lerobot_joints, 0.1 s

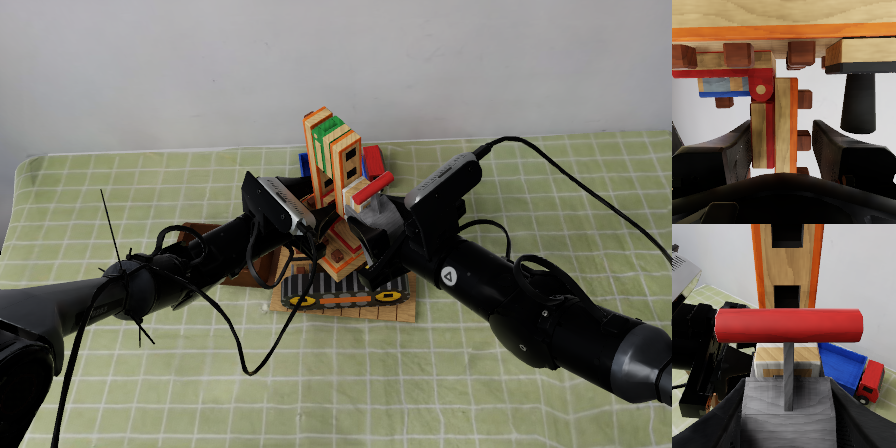R joints 39 83 -43 -2 -18 5, 333 -16 229, 71 63 -33, 67 -75 1, 41. L joints -17 103 -46 41 -50 -25, 400 41 180, 63 -75 -19, 76 65 0, 46. Camera 13 -3 711, 54 5 -84, 1 -100 -5
{"right_j1.pos": 38.9, "right_j2.pos": 83.4, "right_j3.pos": -43.0, "right_j4.pos": -2.2, "right_j5.pos": -17.9, "right_j6.pos": 5.0, "right_grip.pos": 41, "left_j1.pos": -17.4, "left_j2.pos": 103.0, "left_j3.pos": -45.9, "left_j4.pos": 41.1, "left_j5.pos": -49.6, "left_j6.pos": -25.1, "left_grip.pos": 46}

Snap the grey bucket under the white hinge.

{"right_j1.pos": 38.9, "right_j2.pos": 83.4, "right_j3.pos": -43.0, "right_j4.pos": -2.2, "right_j5.pos": -17.9, "right_j6.pos": 5.0, "right_grip.pos": 34, "left_j1.pos": -17.5, "left_j2.pos": 103.0, "left_j3.pos": -45.5, "left_j4.pos": 40.6, "left_j5.pos": -50.1, "left_j6.pos": -24.9, "left_grip.pos": 54}
